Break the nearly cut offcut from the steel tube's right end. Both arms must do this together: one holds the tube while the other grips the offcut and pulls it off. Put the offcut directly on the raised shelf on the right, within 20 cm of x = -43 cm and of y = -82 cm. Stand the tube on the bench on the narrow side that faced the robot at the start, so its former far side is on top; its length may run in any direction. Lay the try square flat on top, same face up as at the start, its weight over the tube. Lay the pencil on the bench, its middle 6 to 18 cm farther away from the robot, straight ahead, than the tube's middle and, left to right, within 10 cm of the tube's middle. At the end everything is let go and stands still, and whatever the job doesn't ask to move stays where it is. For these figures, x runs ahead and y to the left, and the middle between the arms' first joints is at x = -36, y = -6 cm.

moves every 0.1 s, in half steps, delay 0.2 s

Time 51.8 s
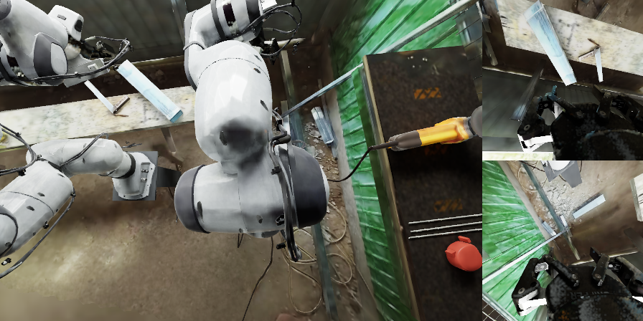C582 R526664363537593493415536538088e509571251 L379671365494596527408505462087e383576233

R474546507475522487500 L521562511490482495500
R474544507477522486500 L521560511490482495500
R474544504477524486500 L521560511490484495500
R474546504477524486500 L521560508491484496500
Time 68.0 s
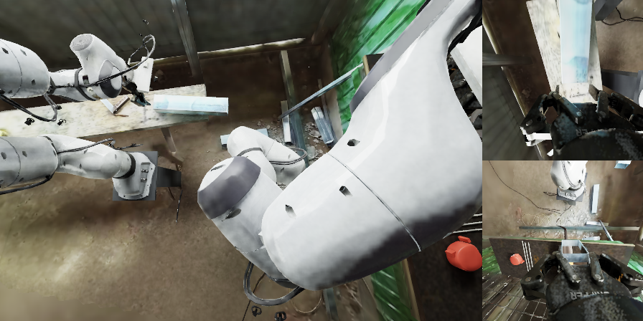C582 R603596285501598481488519597051e514574238 L400715353512599499494500400073e380565276

R547472461511498503490 L443500481501502494500
R548478460510498501490 L444502479500502496494
R547482461510498501490 L444500479500500496500
R550488459508498502490 L445500476500500496490
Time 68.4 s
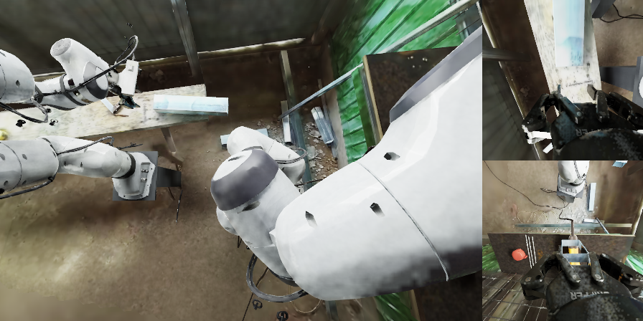C582 R612590276501599488487512598051e518573240 L388715350516599499493500400067e377565272

R553490460508498502490 L445500473500500496493
R553494460507498500490 L445500473500500496488
R549496457507498500490 L446500475500502496493
R528500477 L467500485501502497495
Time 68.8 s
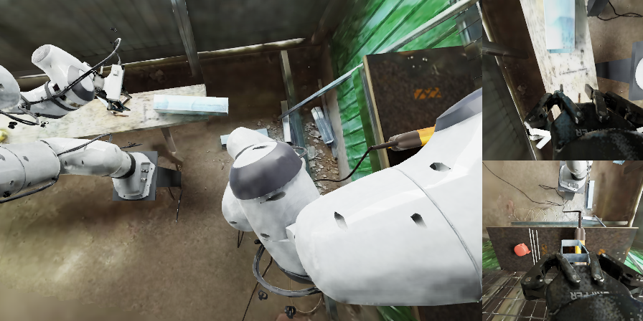C582 R623588267501600493487507599051e523572242 L376715345518598499494500400056e375566268

R527500483504500502490 L473500487499500498487
R529500482504500502490 L473500487499500498487
R536500470506498501490 L462500481501500497489
R519500486 L478498491
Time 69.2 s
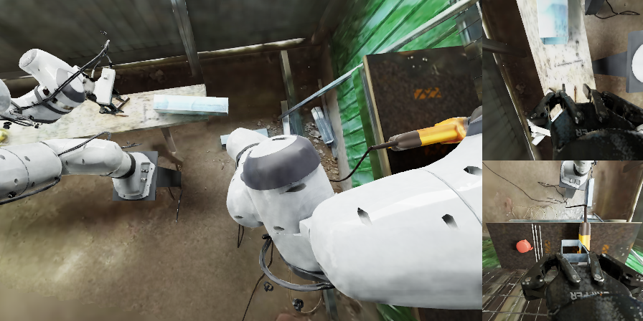C582 R629587261500600496487504599051e526571244 L369716342520598498493500400042e374566266

R514500491 L489498493e508500497
R515502490 L486500492e507500503
R518502487503500501490 L482502490
R514500491 L486502492
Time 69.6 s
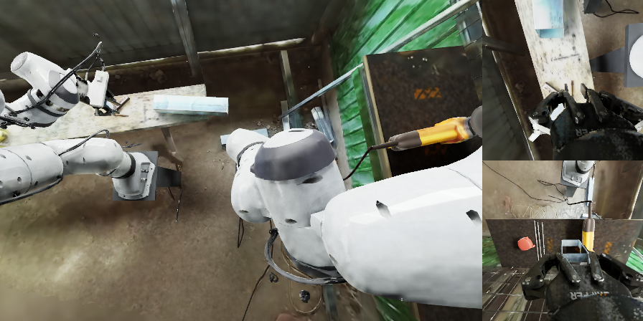C582 R633587257500600497486503599051e530571245 L364716339521598499493500400036e374566265

R512500493 L490500495499500498500
R514500491503498501490 L487500494
R514502491 L487500494
R512500493 L487500494
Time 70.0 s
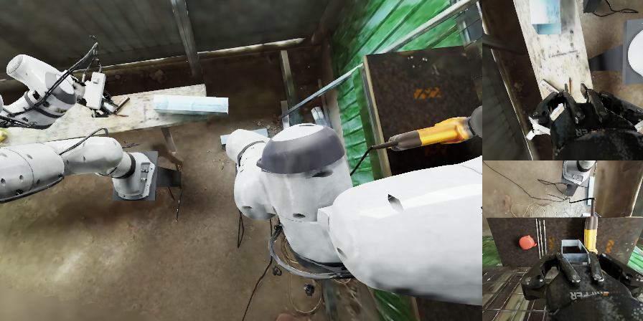C582 R636587255500600498486502599051e532570247 L361716338522598499493500400036e375566265

R508500497 L493500497
hold
hold
hold
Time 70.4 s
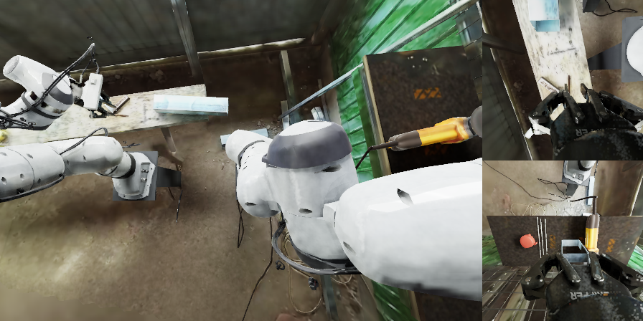C582 R638587254500600499486501599051e533570248 L359716337522598499493500400036e374566265

hold
hold
hold
hold
hold
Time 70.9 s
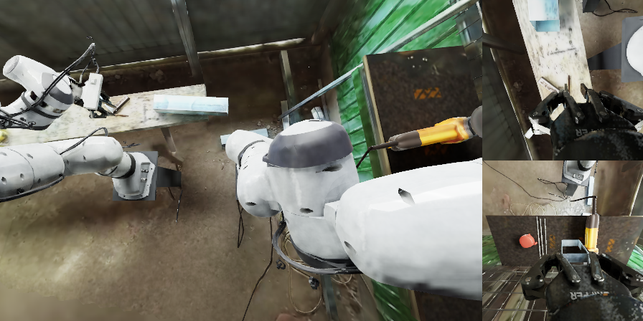C582 R638587254500600499486501599051e533570247 L359716337522598499493500400036e374566266

R503526501 L501512502
R507552500 L501524502
R512572500 L500534504500498500487
R512570500 L501532506500496500487
R510564501 L501530506502496499490
R507566500 L501532506
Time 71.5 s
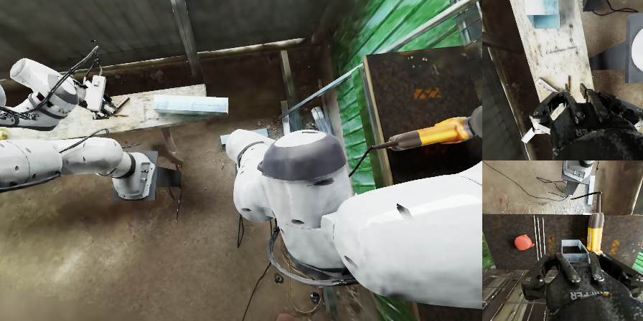C582 R640598254499600500485500599051e531571244 L359721337522598498494499400029e373566273

R506568499 L500534504
R504568500 L501534506500498500500
R503568501 L500528504
R503562501 L499522503
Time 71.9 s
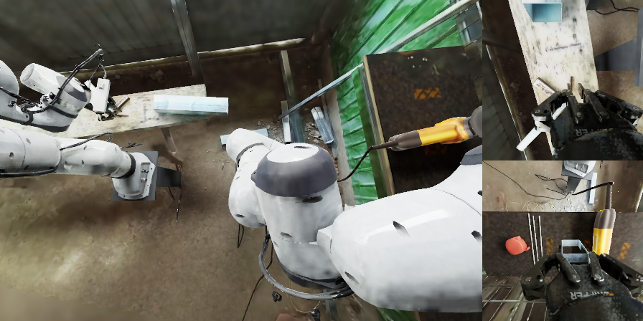C582 R641612254499600500485500599051e528573240 L360728338523597499495500400023e372567285

R500540500 L500510500
R500530500 L500504500
R497528499 L501502502
R500534500 L501504502
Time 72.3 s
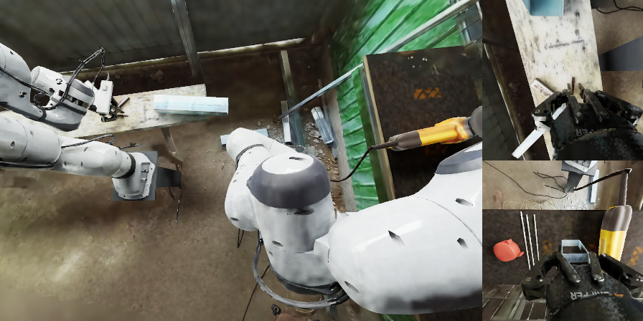C582 R642622254499600500485500599051e526574237 L360731338523597499496500400023e374568293

R500528500 L500504500
R500516500
R497514499 L500500500500500500476
R499514498 L500500500500500500476
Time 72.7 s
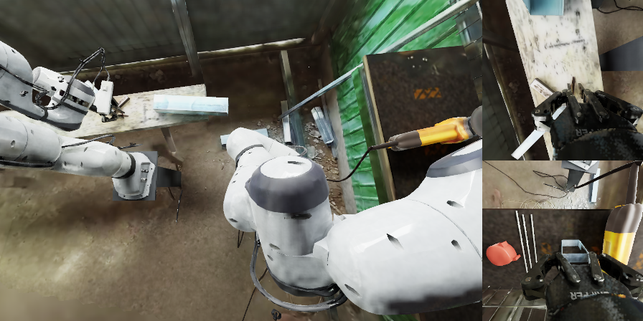C582 R642628254499600500485500599051e525575236 L360732338523597499496500400023e374568294

R499516498 L500500500500500500479
R500516500 L500500500500500500488
R498510501 L500500500500500500493
R498508501 L500500500500500500493
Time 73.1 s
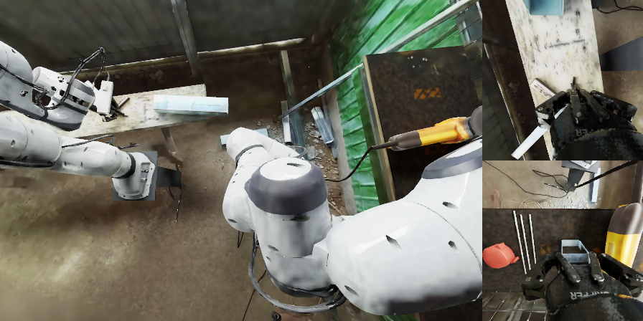C582 R642631254499600500485500599051e525575236 L360732338523597499496500400006e374568294

R499506498 L500500500500500500493
R499506498
hold
hold
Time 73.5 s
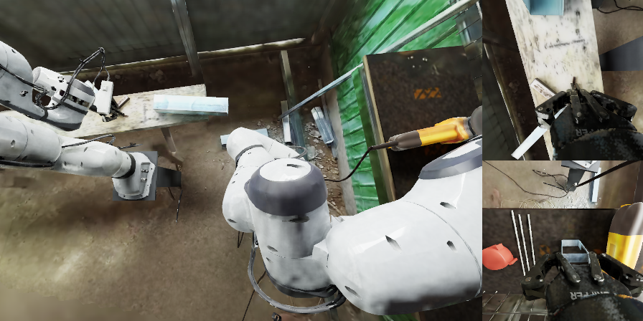C582 R642632254499600500486500599051e525575235 L360732338523597499496500400006e374568294

hold
R498500501502500499527 L500474500
R498500501502500499527 L500446500
R498500501500500500527 L503424498
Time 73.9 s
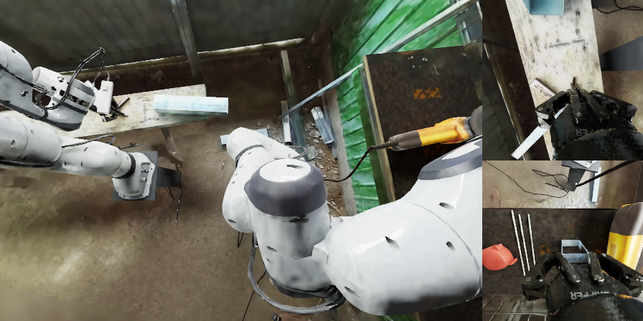C582 R642632254500600500485500599051e525575235 L360732339522597498496499400006e374568291

R500500500500500500519 L500426493
R500500500500500500510 L518442503
L535450511498498501493
R500488500 L557472519
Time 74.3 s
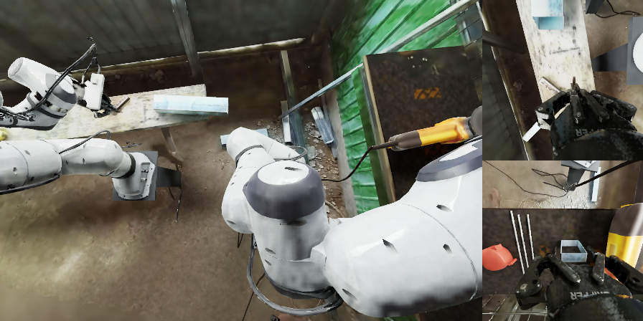C582 R642632254500600500485500599077e524576235 L360718339523597499496500400006e372566269

R501476502 L562490520
R500466500 L569504523500498500493
R498466501 L566504527
R498468501 L565502525500496500493
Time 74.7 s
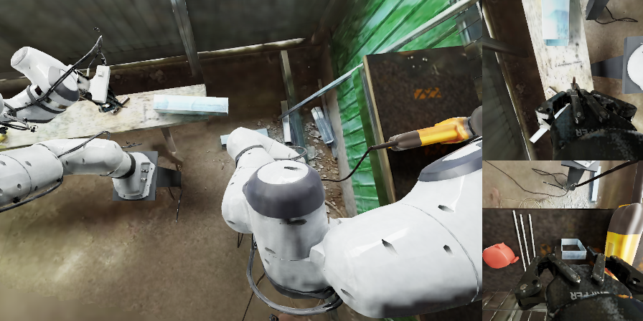C582 R642629254500600500486500599078e524575235 L371712343523597499497500400006e374566262

R498468501 L566500527
R500468500 L566502527
R499466503 L566502527500496500493
R498466504 L564502526
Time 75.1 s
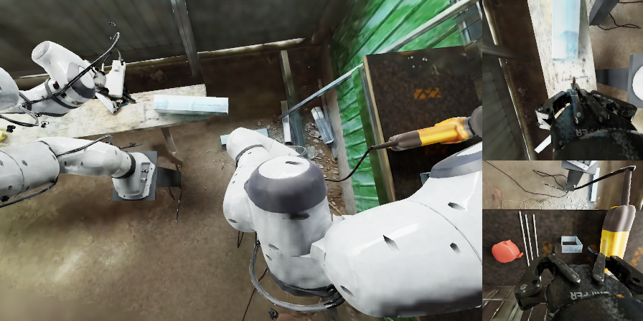C582 R642623254500600500486500599078e525575236 L385713348523597500498500400006e375566267

R498466504 L566500527
R498468504 L565502525500498500493
R495468508 L565502525
R491470513 L565502525500496500493
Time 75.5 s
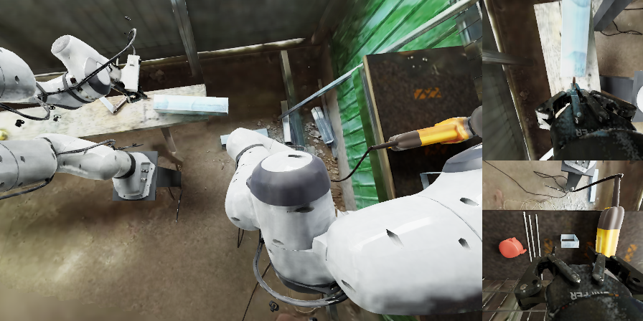C582 R642616254500600500486500599078e526574238 L398713353522597500500500400006e377565273

R491472515 L566500527
R488476519 L566502527
R487476520 L564502526500496500493
R486480523 L564502526
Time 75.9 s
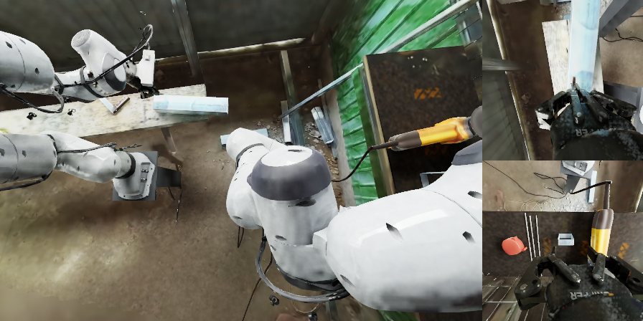C582 R641610257500600500485500599078e527573240 L412713358522597500502500400006e381566280

R486482523 L565502525
R484484524 L566502527500498500493
R483482525 L564502526
R483482525 L564500526500496500493
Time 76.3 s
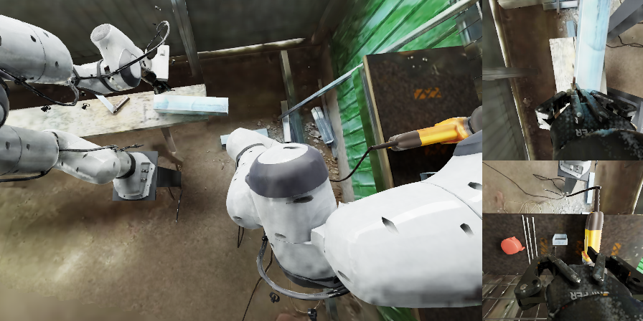C582 R638606262500600500485500599078e527573241 L425713364522597501503500400006e387567287

R484482524 L564500526
R483482522 L565502525
R483482522 L564504526500498500493
R483482525 L558520525
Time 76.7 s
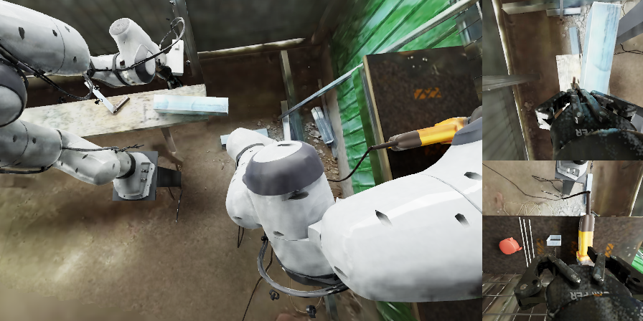C582 R635603267500600500485500599078e526572242 L439713369523597501505500400006e392569293

R483484525 L552534522500496500493
R483484522 L530550514
R487486517 L514548508
R490488514 L502540503
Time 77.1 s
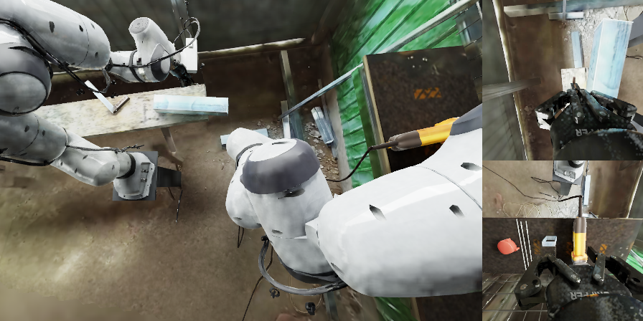C582 R632600272500600500485500599078e526572242 L450718373523597501507499400006e398572301

R493494507 L504520502
R493496507 L504516502
R493494507 L500518500
R494494509 L498524501
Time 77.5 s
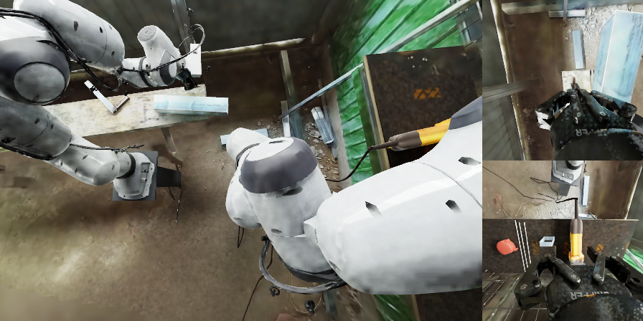C582 R631598274500600500485500599078e525572243 L451725374523597501507499400006e402576308

R494494506 L502518503
R496496505 L502512503
R494494506 L501512502
R494494506 L500516500
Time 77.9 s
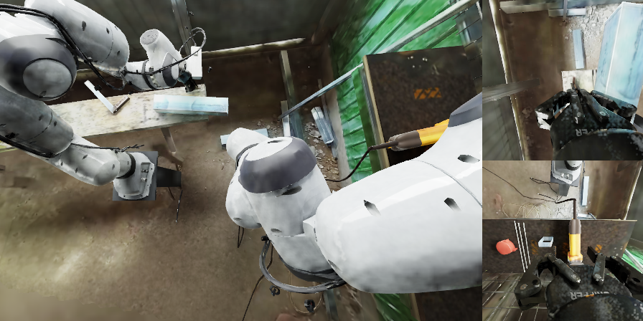C582 R630597275500600500485500599078e525571243 L451729374523597501507499400006e403578311

R494496506 L501514502
R498498504 L501508502
hold
hold
